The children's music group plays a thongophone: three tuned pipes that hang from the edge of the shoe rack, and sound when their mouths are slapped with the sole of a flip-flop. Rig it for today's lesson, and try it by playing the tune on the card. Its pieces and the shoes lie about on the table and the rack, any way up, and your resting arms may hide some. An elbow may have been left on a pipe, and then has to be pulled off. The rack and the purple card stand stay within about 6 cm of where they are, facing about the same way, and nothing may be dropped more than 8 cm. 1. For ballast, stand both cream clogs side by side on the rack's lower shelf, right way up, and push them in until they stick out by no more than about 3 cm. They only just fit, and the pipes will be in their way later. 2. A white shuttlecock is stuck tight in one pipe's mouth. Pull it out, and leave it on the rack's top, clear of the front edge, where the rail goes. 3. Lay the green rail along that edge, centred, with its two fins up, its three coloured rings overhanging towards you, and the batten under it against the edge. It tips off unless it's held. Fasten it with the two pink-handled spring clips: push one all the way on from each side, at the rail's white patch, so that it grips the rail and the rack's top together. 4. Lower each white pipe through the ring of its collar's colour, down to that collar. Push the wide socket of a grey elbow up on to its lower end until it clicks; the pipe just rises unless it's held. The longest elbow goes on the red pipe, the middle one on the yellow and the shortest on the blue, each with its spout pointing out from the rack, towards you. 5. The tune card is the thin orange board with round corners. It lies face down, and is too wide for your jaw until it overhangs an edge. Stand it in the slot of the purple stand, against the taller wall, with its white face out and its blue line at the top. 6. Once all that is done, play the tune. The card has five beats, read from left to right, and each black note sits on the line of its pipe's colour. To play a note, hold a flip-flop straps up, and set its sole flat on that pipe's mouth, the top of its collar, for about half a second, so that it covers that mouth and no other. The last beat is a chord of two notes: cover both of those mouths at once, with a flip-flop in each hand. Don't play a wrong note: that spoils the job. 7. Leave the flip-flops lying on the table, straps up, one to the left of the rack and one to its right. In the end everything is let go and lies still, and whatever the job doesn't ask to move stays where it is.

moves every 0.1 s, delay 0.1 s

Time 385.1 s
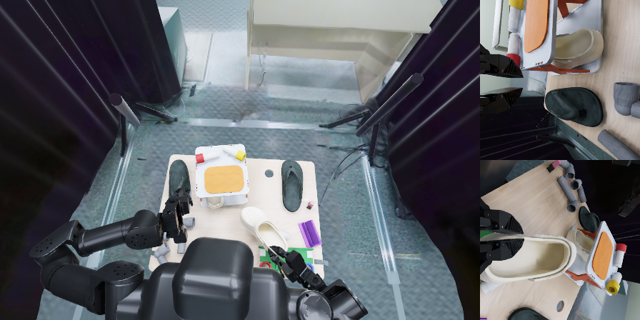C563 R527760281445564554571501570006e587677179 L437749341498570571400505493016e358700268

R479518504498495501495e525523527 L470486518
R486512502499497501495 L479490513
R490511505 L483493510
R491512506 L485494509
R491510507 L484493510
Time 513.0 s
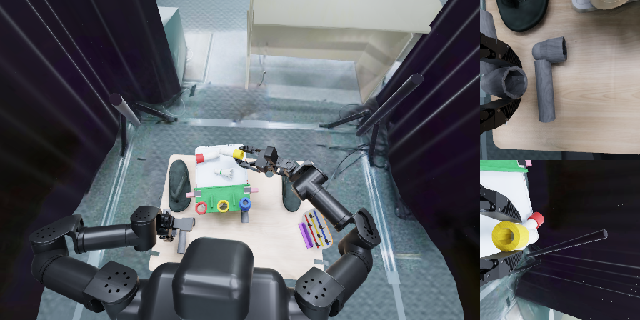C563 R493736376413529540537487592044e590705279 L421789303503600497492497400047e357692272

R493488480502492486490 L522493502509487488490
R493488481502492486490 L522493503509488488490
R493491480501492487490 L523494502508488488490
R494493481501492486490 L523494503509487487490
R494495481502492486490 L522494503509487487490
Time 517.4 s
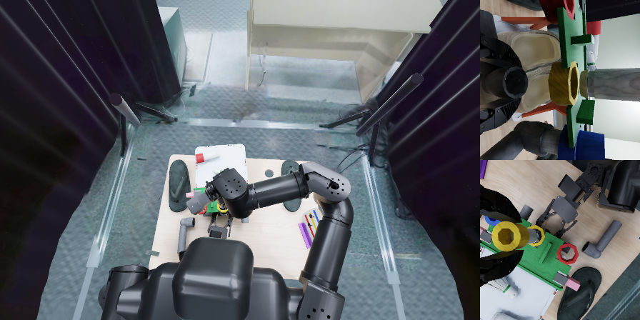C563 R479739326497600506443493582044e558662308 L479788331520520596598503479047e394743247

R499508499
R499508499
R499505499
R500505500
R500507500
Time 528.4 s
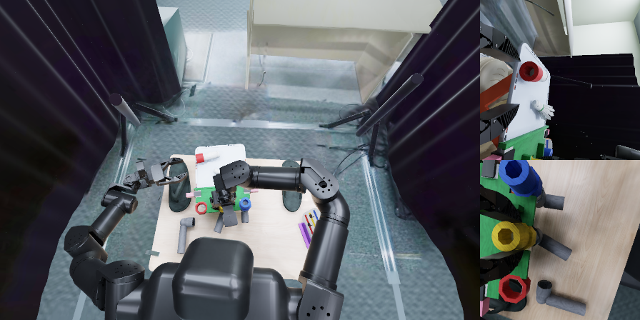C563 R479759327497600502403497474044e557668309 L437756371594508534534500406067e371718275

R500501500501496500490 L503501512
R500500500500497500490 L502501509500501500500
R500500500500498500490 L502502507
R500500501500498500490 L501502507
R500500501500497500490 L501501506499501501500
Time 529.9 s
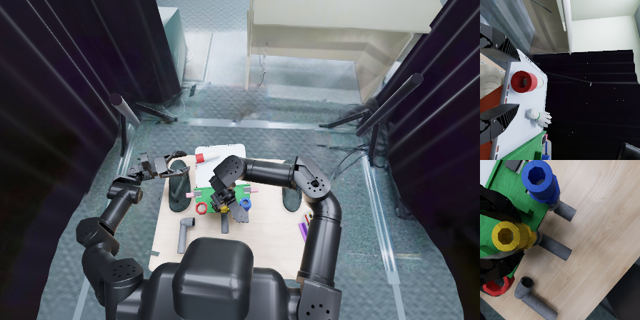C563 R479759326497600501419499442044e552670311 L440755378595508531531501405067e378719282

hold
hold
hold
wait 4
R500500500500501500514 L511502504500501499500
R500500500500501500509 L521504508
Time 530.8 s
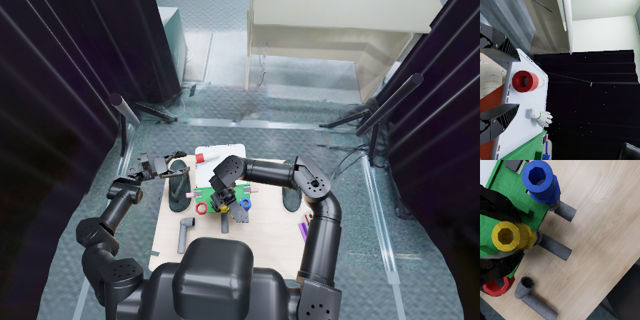C563 R479759327497600502419499441044e552670311 L440756378595508531531500405067e379719282

R500500500500500500507 L525503508
L519502508
R500487499 L517501507
R500474498 L517501506
R500470500498504501508e508492498 L510500503
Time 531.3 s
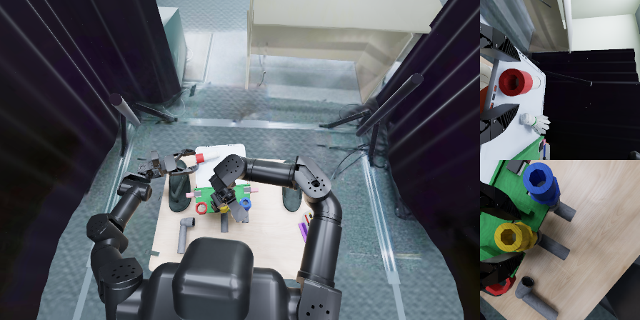C563 R479756327497600501419499442051e552669310 L450757382595507530530500405067e384721286

R500474499496508502508e510497498 L503500501
R499482498492513504507 L500500501500501500460
R498487499491515505500 L500500501500501500460
R499490501491517504500 L500500501500500500460
R499490500491517504500 L500499501500500500460
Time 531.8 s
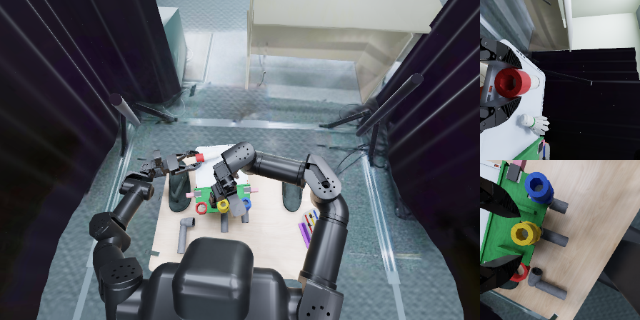C563 R479745326491599491409488459060e557667309 L452757382595507529529500404043e386722287

R500493500491516504500 L500499501500500500460
R500495500490516505500e515510496 L501499500500500500460
R500499499494510503500e509510497
R500501499498503501500
R499500497 L500491500
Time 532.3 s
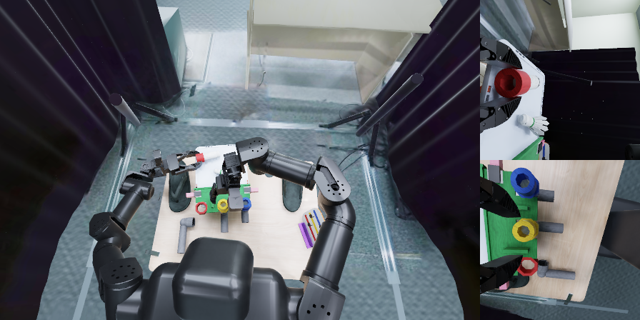C563 R479743327481596481404478484060e563669308 L452757382595507529529499404044e385721287

R499500498 L500484500
R500500498 L500482500
R500500498 L500484501
R500500498 L500486501
R500500498 L500487501
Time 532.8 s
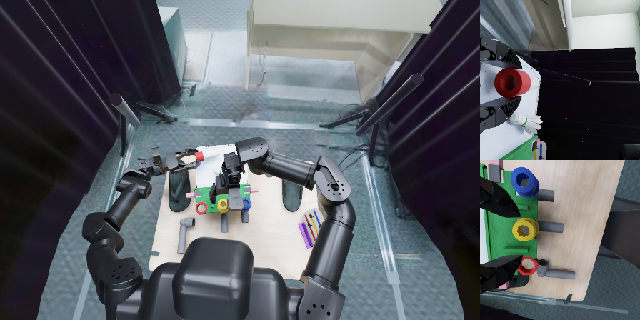C563 R478742327481596481404478484060e563669308 L452752382595508529529499404044e381719286

R500500498 L500490501
L500490502
L500490502
L500490501
L500492501
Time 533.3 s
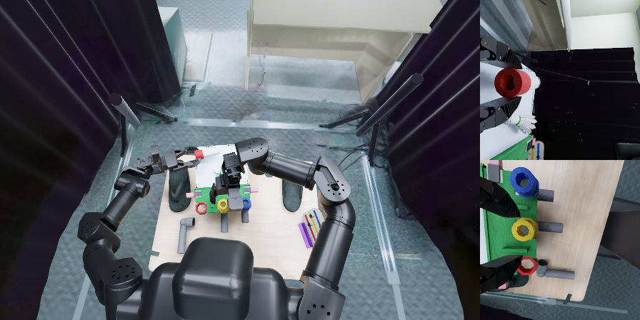C563 R478742326482596481404478484060e563669308 L452748382595508529529499404044e379717285

L500494501
L499496501
L499497502e502504498
L500497502e502504499
L501498501
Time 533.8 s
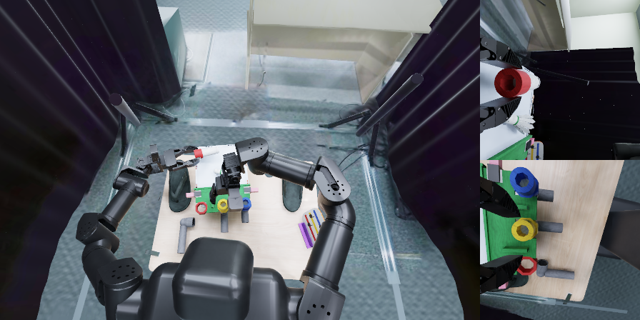C563 R478742326482596481404478484060e563670308 L452746382595508529529499404044e378717285

hold
hold
R500500500497505501500 L501491494502502504490
R500500499494509502500 L501484488503504509490
R501500500493513503500 L501476482504507513490
R500500500492515504500 L503473478504508516490
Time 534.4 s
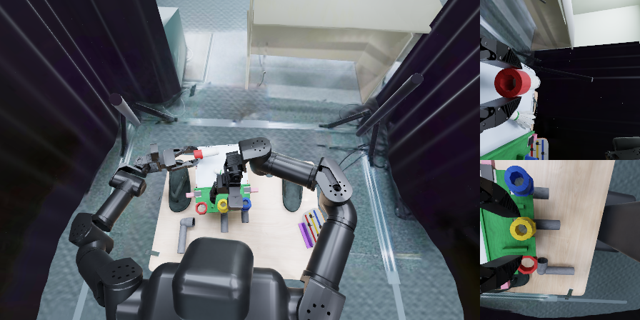C563 R478742326478595477403476493060e565670307 L452743379595516526525503403044e374713283

R501499500491516505500 L503474477504508516490
R501500500491516505500 L503476476504509516490
R501500500491516504500 L503482476504509517490
R500500499490515504500 L503484477505509517490
R500499500491515504500 L502488477505508516490
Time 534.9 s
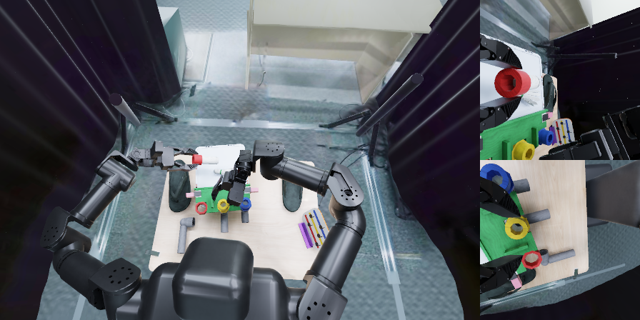C563 R479741326463588471408469525060e573673303 L453733367589543514508514401044e363699280

R501500500491516504500 L502491477504508516490
R501499499491516504500e517512489 L502493477504508517490
R501500500491516504500e516513488 L503493477504509516490
R499498499491516505500 L502493477504509516490
R499498500491515505500 L502494478504508517490
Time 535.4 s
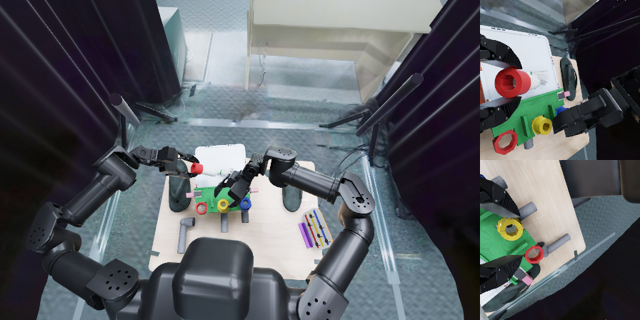C563 R479741325448579469422470555060e581678298 L454731355574567505489519402044e361691281

R500499500491515505500 L502493478505508516490
R501499501491516504500 L502493477505508516490e504496508
R501499500491516504500 L503494477504509517490e507497511
R500498500491515504500 L505493477504509516490
R500500500491515504500 L504496478504508516490
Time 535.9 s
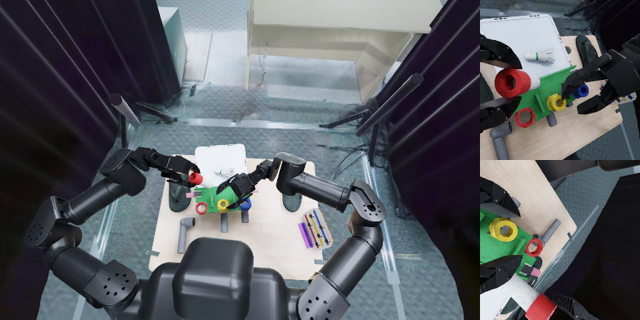C563 R479740325433569474444476579060e588680292 L453729344550586500469518407044e362687285

R499501501491516504500 L503499477504508516490
R497503500491516504500e510512487 L503503477504509516490
R496504500491515505500e508513488 L502505478504509516490
R494505499491514505500 L502509479504508515490
R495506500493513503500 L502510482503507513490
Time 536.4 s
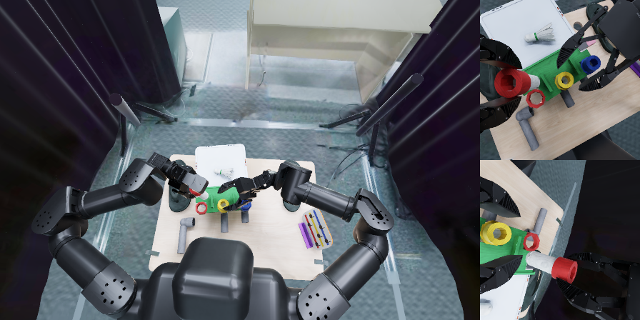C563 R477741326421560483470487595060e593684287 L454731333523597501452512413044e367683292

R495505500495510502500 L502509484502506511490
R496504500496507502500 L501507489502504508490
R497503501496506501500 L501507491501504506490e507485509
R498503501497505501500 L500506493501503506490e506483508
R498503501498504501500 L499503496502502505490
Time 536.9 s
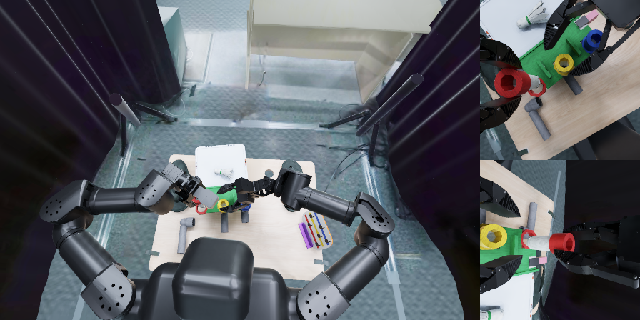C563 R475742326417555490485495599060e594686285 L455735326507600502444506418044e372680298

R498503501498504501500 L500503495501502504490
R498503501498503501500 L500504495501502504490
R498502501498503500500 L501504495501502504490e507486506
R498502501498503500500 L501503495501502503490e506484506
hold
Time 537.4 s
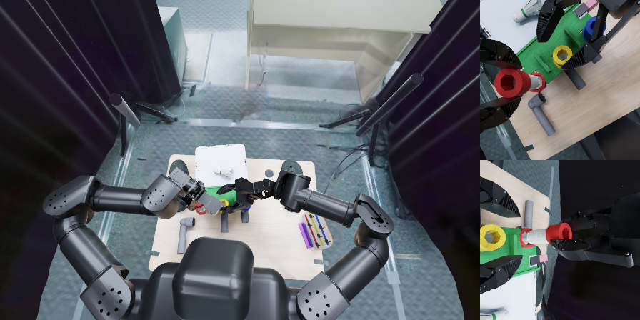C563 R474744326416554493491499600060e594687284 L455737323501600504441503420044e375675301

hold
hold
hold
L500504501
L500508501
L500510500
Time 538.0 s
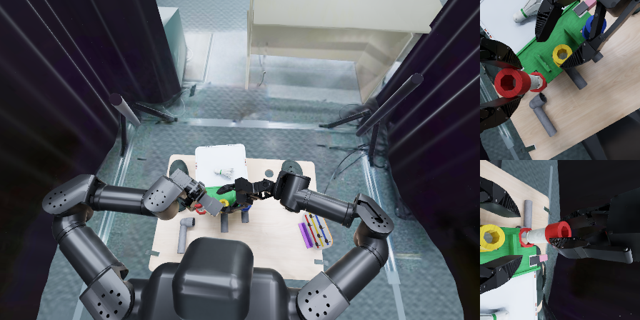C563 R474744326416554494492499600060e594688284 L455738323500600505440504420044e376673301

L500509501
L500509501e501497501
L500509502e501497501
L499515502
L499523502
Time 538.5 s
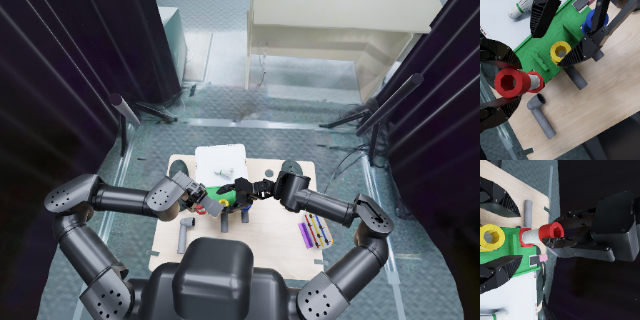C563 R474744326416554494492499600060e594688284 L455743324500600505440504420044e376674302

L499526501
L499523501
L499518501
L499514501
L500511501
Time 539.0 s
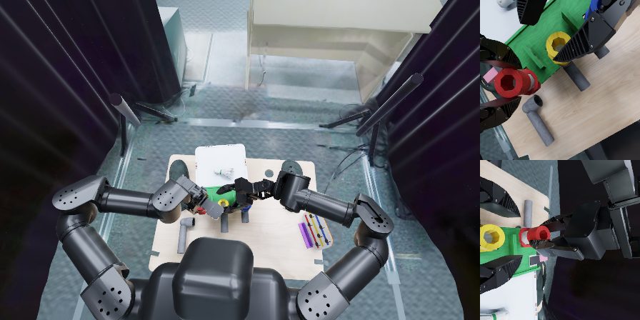C563 R474744326416554494492499600060e594688284 L454753324500600505440503420044e377678302

L500510501
L500509501
L499506501
L500506501
L500507501
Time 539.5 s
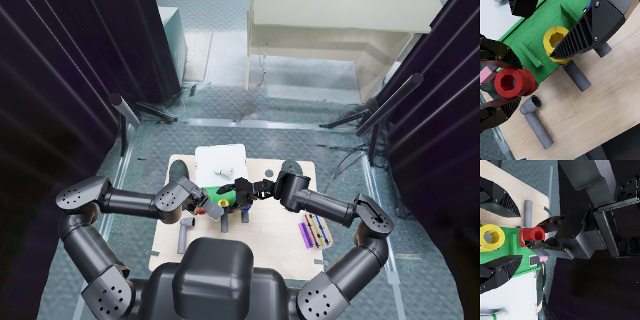C563 R474744326416554494492499600060e594688284 L455757324500600505440503420044e377680302

L499508501
L499505501
L500502500
hold
hold
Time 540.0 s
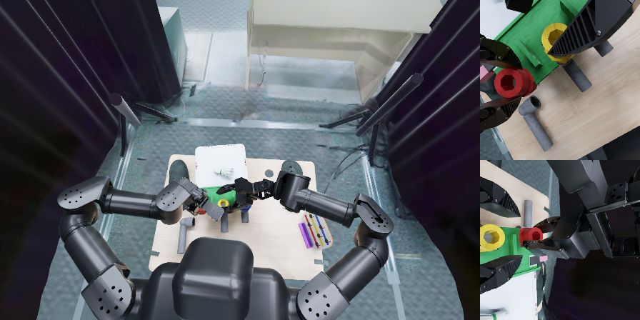C563 R474744326416554494492499600060e594688284 L454759324500600505440503420044e377681302

L500501501499500500514
L500501501499500500512
L500500501500500500510
L500500500500500500505
hold
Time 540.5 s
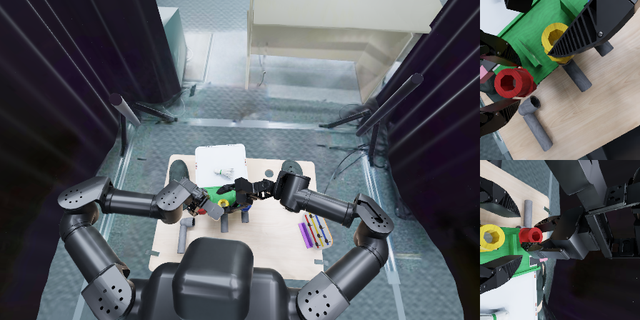C563 R474744326416554494492499600060e594688284 L454759324500600504440503420053e377681302

hold
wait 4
L497487502
L494475504
L486471505502497499514
L478474502503494499514
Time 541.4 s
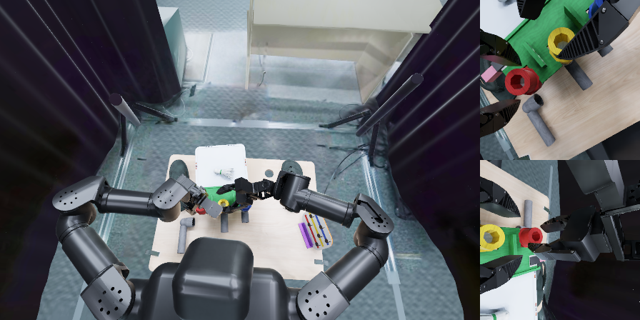C563 R474744326416554494492499600060e594688284 L452754325499600504440502420055e375679300

L471491497504489498512
L469506494505486497505
L478511492502490498500
L490520491502491499500
L496530492503489498500
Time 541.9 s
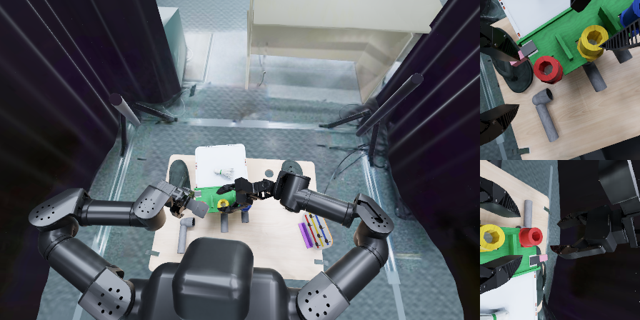C563 R474744326416554494492499600060e594688284 L441753324502599511457510411068e365679291

L497532487501490498500
L497532487502490498500
L498534488503489498500
L499533487502490498500
L499533489502489498500
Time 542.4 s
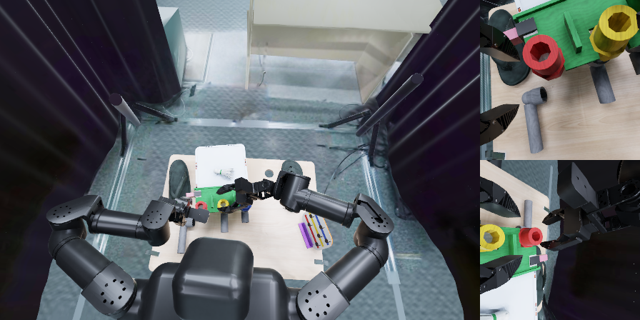C563 R474744326416554494492499600060e594688284 L439768320502598517476517405068e367691289

L498533489502489498500
L498531489502490498500
L497520492501493500500e505547469
L496519489499493501500e508542472
L498520491501493500500e508536474
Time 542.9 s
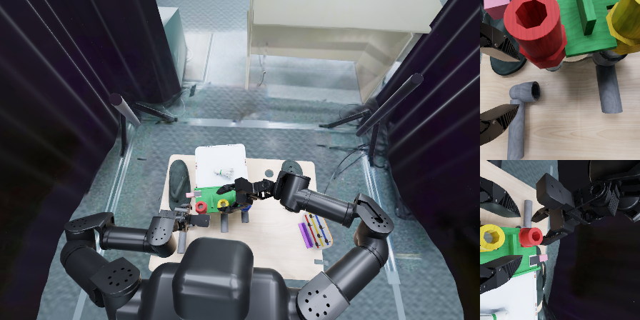C563 R474744326416554494492499600060e594688284 L439780318503597523491523403068e369708281

L497523489500494500500
L498516493500495500500
L499510498501496500500
L498510496500497500500
L498509498500497499500
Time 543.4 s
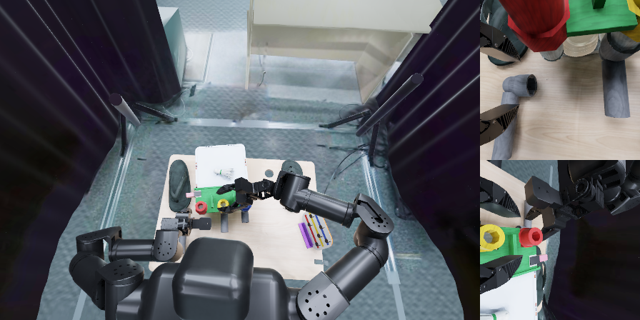C563 R474744326416554494492499600060e594688284 L438787315501597525499525403068e372720272

L499508499501497499500
L499508498500497500500e504513484
L499506498e504513484
L498505498
hold
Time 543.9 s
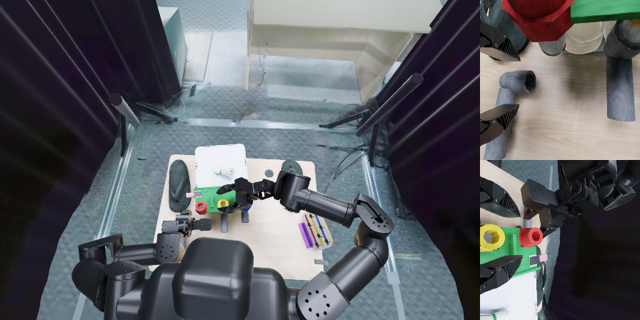C563 R474744326416554494492499600060e594688284 L438791314501597525503525403068e373724266

hold
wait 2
L500511503
L501522506501500499500
L500524505e506513479
L499519503e507513481
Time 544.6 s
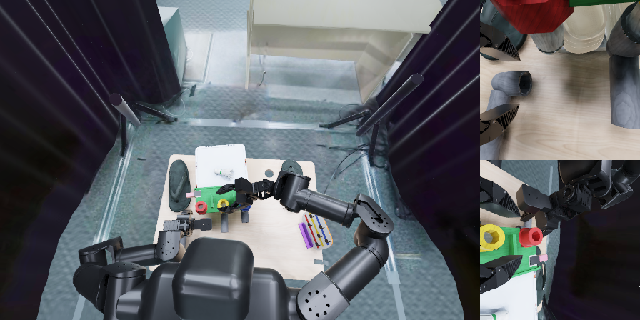C563 R474744326416554494492499600060e594688284 L438796316502596526503526404068e374726263

L499517503
L499517504
L499510502
L499503500
L500500500500500500460
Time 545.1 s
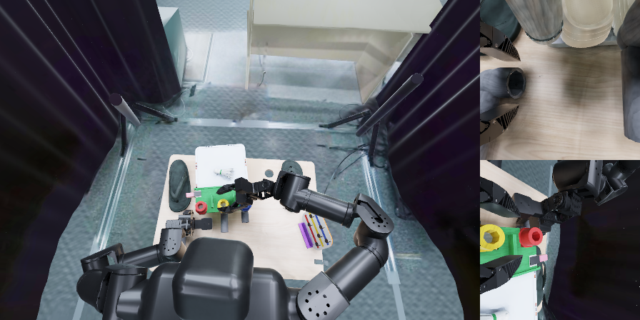C563 R474744326416554494492499600060e594688284 L438803317502597526503526403068e376730258

L500500500500500500460
L500500500500500500460
L500500500500500500460
L500500500500500500460
L500500500500500500460
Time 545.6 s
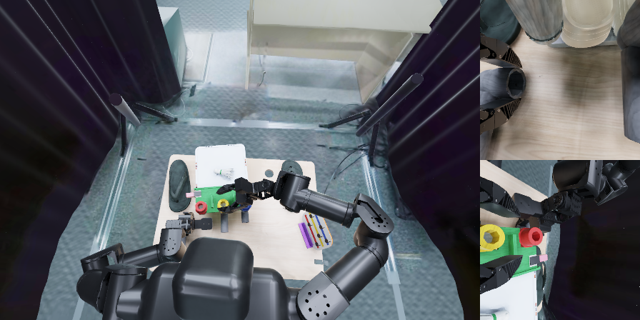C563 R474744326416554494492499600060e594688284 L438803317502597526503526403046e376730257

L497492499
L494484498
L493477500e493495495
L493475499e494496494
L496486499
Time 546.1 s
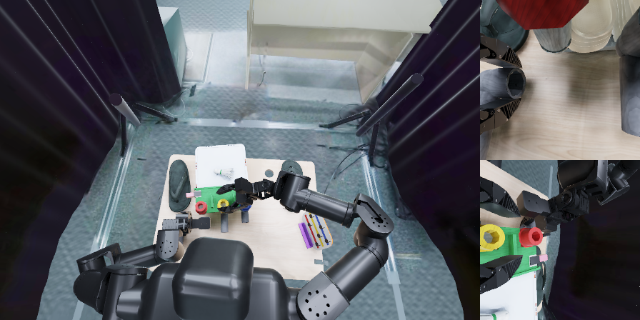C563 R474744326416554494492499600060e594688284 L436796317502597526503526403046e374728257

L499495500
L500499500
hold
L503498502501500495490
L506498503501499490490
R491506499 L507497503501499486490
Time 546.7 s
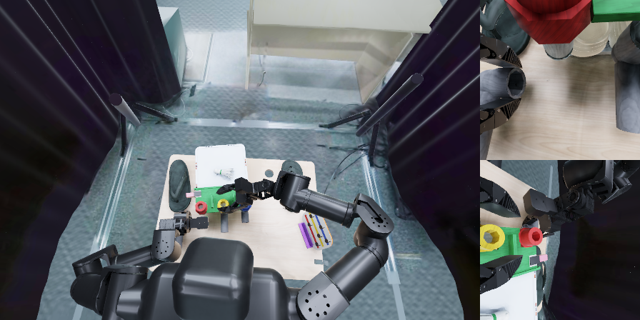C563 R474744326416554494492499600060e594688285 L436794317507596526505526404046e372727254

R481513498 L509496504501500483490
R476517497 L507496505501499482490
R476519498 L506496506502498482490
R478517498 L505497505502498483490
R479517497499501500500 L506499504501499483490
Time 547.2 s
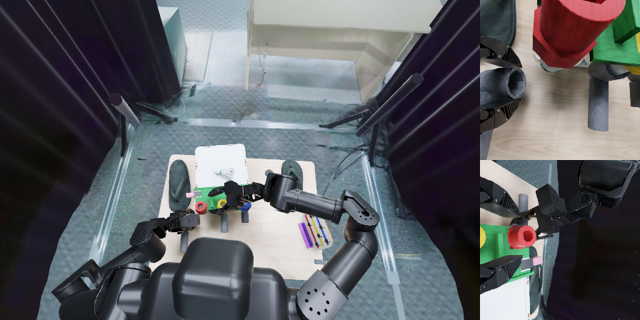C563 R463750325416553494492499600060e588692289 L443792319536589529513526404046e368724240

R484513499e488515504 L506499505501499482490
R488511498e491512503 L505500506501499482490
R490507500 L505500506501499483490
R490507500 L506500505500498483490
R490509500 L507499505500498482490
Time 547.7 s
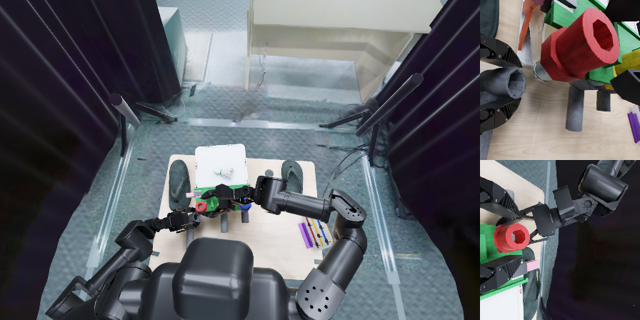C563 R456755324415553494493499600060e582697292 L448791321563571531521523405046e369724230

R490509500 L507499506501499482490
R494506500 L507500506501499482490
R499503500 L508499506501499482490
R501502501500500500460 L508499506501499482490
R501502501500500500460 L509500506501499482490
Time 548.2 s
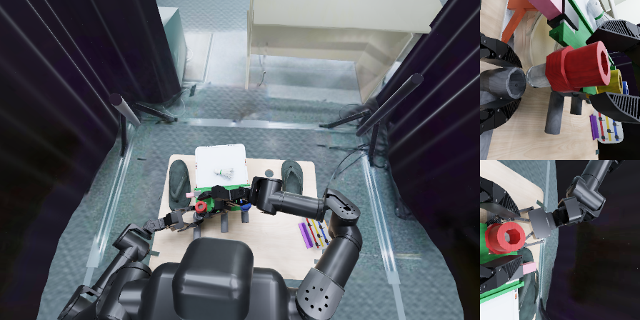C563 R452757324415553494493500600056e579699294 L453789324582546533529516406047e376730228

R501501500500500500460 L508500506501499484490
R501501499500500500460 L507500505500499487490
R501501500500500500460 L506499504500500489490
R501501500500500500460 L506499504501500489490
L506499504501499489490
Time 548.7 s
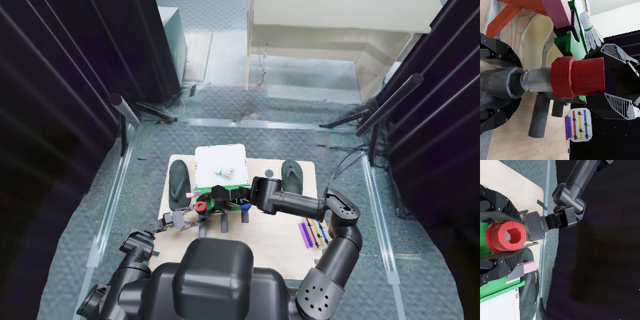C563 R453757324415553494493499600044e579699294 L457788326591523534532510406047e385737232

L506499504500499489490
L504499503500500492490
L502500503501500496490
hold
hold
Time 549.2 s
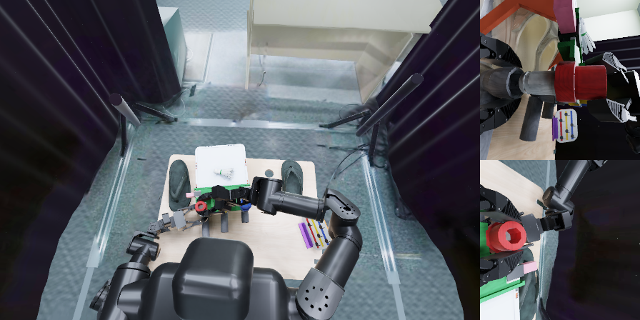C563 R453757324415553494493499600044e579699294 L459788327593511534534507406047e391741236

hold
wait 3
L500496500499500499490
L501492500498500499490
L501491499
L499491500
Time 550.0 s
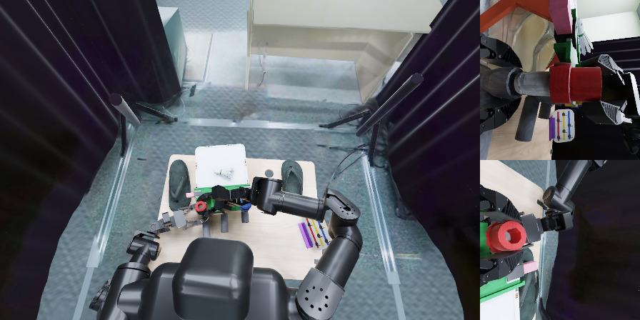C563 R453757324415553494493499600044e579699294 L460786327594510534534505406047e390741235

L498492500
L499492500
L499492500
L500491500
L500490500
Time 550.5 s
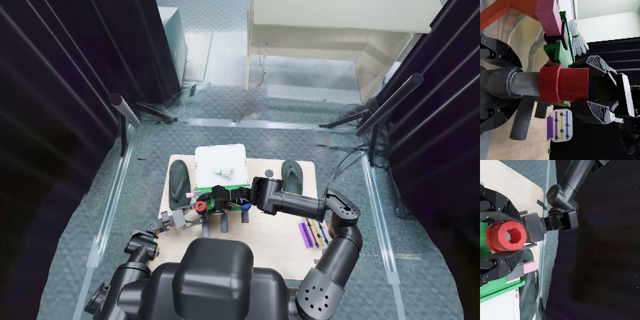C563 R453757324415553494493499600044e579699294 L459782327593510534534505406047e388739233

L500490500
L500490500
L500490500
L500490500
L500490500
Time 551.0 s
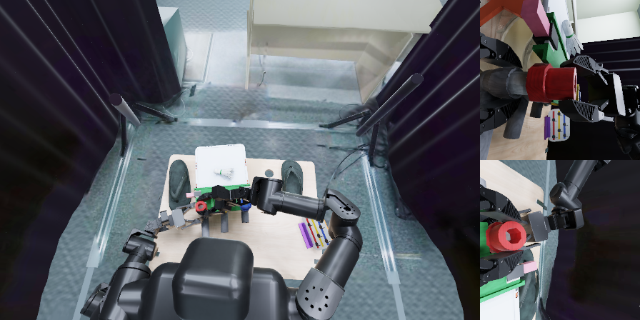C563 R453757324415553494493499600044e579699294 L459778327593510534534505406047e386738232

L499493500
L500495500
L500496501
L500497501
L500497501
L500497501
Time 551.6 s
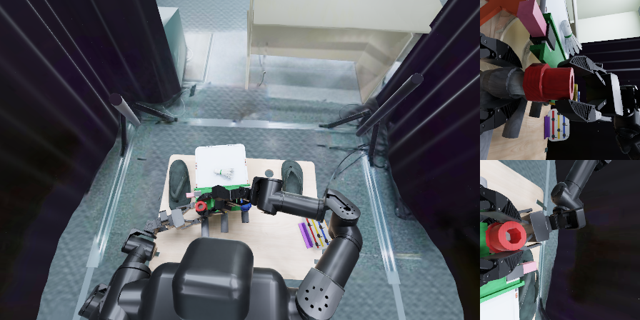C563 R453757324415553494493499600044e579699294 L459778326593511534534504406047e385737231

L500497501
L500497501
L500497501
L500498501
L500498501
L500498501
L500498501
L500498501
L500498501
L500498501
L500498501
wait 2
R500501499500500500514 L500499500500500500514
R500501499500500500512 L501499500500500500512
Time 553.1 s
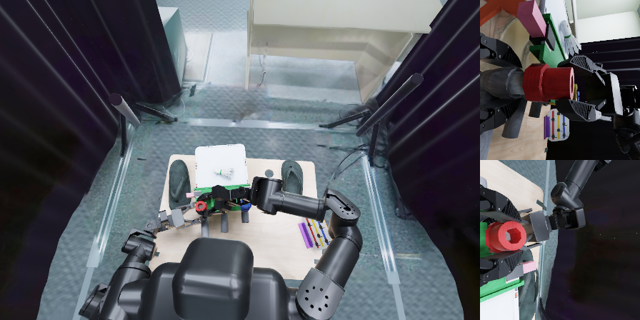C563 R453757324415553494493499600044e579699294 L459777326593510534534505406047e385737231

R500501499500500500510 L501500500500500500511
R498495501 L499509498498500501505
R498494501 L499509497
R498495501 L499510497
R498495501 L499510496
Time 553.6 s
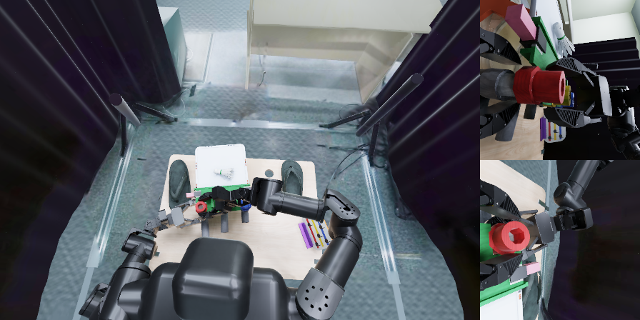C563 R453759324416554494493500600054e579699293 L459774328594508534534506406057e385737231

R497494501 L499510496
R508487501 L487509492
R519481502 L475508488
R525473503 L470509489500501504500
R524469501 L472510491501503507500
